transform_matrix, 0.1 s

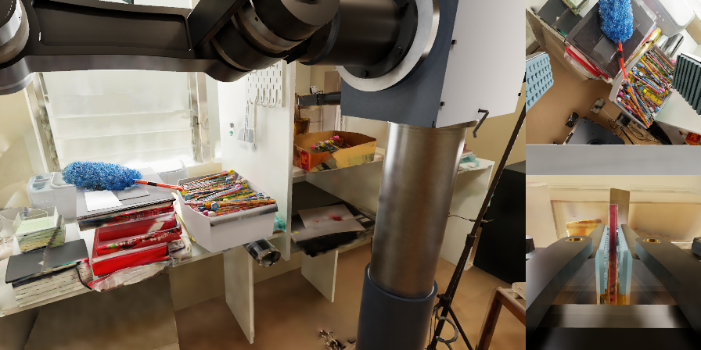R 676 -267 398, 97 -21 -12, -21 -98 2, 6. L 297 493 616, 55 -2 -84, 50 -79 34, 84. Camera -302 599 517, 78 -54 -33, -57 -82 0
right matrix: 0.120 -0.209 0.971 0.676 -0.008 -0.978 -0.210 -0.267 0.993 0.018 -0.119 0.398; gripper: 0.006
left matrix: 0.671 0.500 0.548 0.297 0.607 -0.795 -0.018 0.493 0.426 0.345 -0.836 0.616; gripper: 0.084

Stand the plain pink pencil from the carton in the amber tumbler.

right matrix: 0.120 -0.209 0.971 0.675 -0.007 -0.978 -0.209 -0.267 0.993 0.018 -0.119 0.389; gripper: 0.004
left matrix: 0.671 0.500 0.547 0.296 0.606 -0.795 -0.017 0.493 0.426 0.343 -0.837 0.616
